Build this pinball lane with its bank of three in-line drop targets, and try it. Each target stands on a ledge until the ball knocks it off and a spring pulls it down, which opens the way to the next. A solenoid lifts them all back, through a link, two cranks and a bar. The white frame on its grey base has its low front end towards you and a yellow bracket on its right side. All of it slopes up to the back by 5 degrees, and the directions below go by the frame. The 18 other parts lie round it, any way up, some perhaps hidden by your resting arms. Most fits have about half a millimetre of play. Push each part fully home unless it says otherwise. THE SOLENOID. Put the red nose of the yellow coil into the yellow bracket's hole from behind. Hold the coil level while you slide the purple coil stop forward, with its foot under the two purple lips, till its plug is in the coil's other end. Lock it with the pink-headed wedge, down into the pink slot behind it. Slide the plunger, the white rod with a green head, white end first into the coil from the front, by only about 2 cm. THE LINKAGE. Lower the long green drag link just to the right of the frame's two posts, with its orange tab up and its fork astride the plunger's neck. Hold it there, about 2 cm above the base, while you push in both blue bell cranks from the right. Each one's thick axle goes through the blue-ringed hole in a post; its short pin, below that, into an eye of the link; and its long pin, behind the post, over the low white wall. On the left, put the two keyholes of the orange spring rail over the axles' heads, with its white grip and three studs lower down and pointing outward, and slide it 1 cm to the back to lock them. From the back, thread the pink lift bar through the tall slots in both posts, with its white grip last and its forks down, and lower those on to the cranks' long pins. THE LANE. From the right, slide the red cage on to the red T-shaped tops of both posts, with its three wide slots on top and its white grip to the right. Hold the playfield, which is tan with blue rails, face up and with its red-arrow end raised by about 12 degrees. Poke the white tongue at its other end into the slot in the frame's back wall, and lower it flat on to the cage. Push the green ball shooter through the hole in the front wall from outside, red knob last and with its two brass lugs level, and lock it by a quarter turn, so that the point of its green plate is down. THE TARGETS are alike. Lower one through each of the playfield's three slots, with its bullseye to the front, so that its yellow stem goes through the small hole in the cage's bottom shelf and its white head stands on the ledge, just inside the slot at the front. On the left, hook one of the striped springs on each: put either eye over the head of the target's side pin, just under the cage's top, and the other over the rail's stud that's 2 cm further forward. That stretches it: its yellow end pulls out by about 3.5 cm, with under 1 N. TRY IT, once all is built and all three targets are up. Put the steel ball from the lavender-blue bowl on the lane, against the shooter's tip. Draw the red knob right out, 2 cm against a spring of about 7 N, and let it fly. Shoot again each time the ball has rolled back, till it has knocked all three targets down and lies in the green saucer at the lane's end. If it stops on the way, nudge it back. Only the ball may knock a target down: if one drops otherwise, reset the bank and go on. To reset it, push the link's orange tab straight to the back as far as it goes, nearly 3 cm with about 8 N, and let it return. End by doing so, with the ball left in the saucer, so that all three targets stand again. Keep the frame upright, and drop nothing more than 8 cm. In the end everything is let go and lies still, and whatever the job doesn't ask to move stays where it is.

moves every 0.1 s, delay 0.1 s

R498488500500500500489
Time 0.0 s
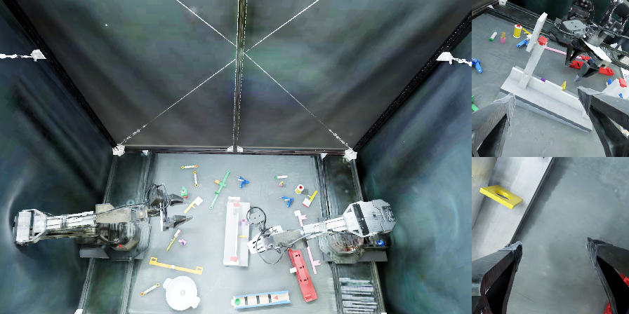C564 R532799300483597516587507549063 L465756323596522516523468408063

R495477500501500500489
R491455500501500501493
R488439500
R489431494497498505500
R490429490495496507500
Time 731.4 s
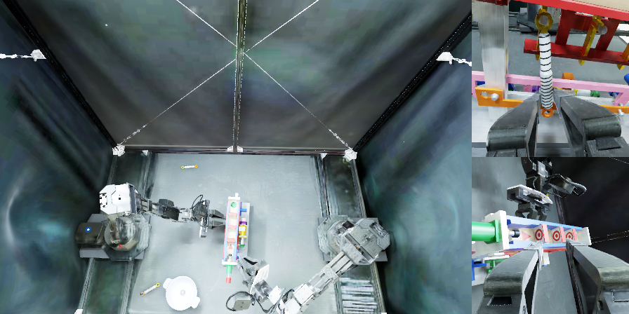C564 R508746280438538569513419557022 L502785319599514492493490401010

L495505498
L495505498
L495505498
L495505498
L497504498
L497503498
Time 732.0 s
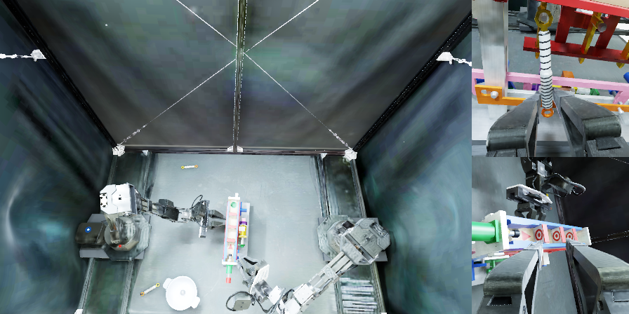C564 R508746280438538569513419557022 L501786319599514492493490401010

L497503498
L497503499
L497503499
L497503498
L497503498
L497503498
L497503498
L497504498
L497503498
L497503498
L497503498
L497503498
L497503498
L497503498
L497503498
L497503498
L497503498
L497503498
L497503498
L497503498
L497503498
L497503498
L497503498
L498502498
L499501499
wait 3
L499501499500500497491
L499500499500500494491
L503499499500500494491
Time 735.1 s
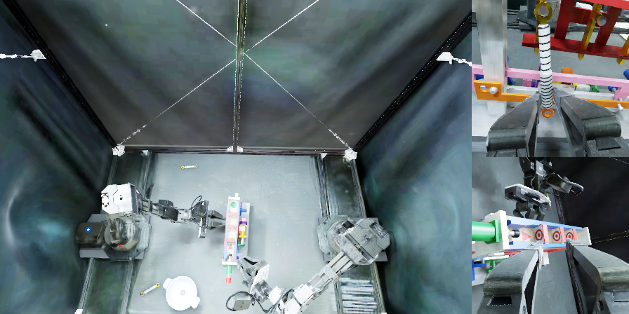C564 R508746280438538569513419557022 L501787319599513492493490401010

L506499499499500495491
L505499498
L505497499
L505496500
L504496500
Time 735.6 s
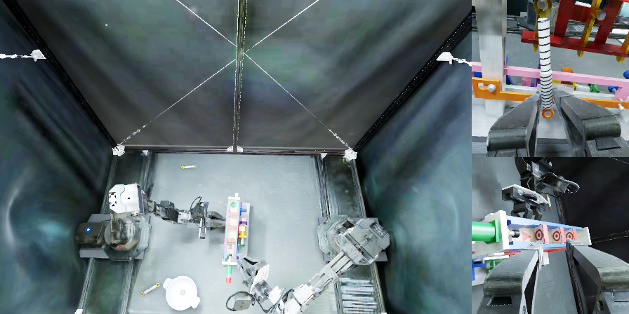C564 R508746280438538569513419557022 L501788318599509492493490401010

L504497500
L504496500
L504496500
L504496500
L504496500
L504496500
L504496500
L504496500
L504496500
L504496500
L504496500
L504496500
L505496500
L503497499
L502497500
L502499500
L502499500
L502498500
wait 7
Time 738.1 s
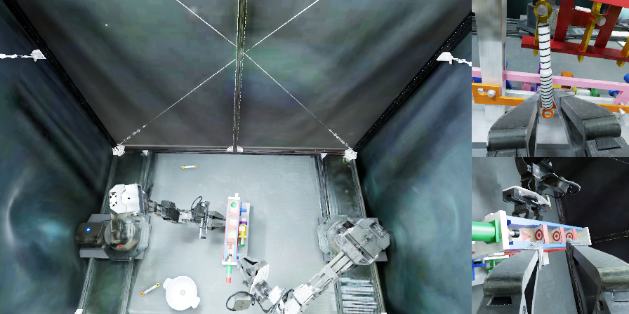C564 R508746280438538569513419557022 L502787318599508492493490401010

hold
L502500500500500498491
L504499499500500495491
L505499500500499494491
L506499499500499494491
L504499499500500496491
L502499499
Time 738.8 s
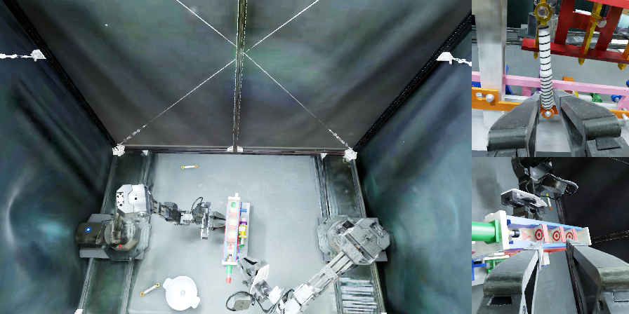C564 R508746280438538569513419557022 L503787318600501493493490401010

hold
hold
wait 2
L500500500501500500514
L498500500500500500512
L498500501500499500509
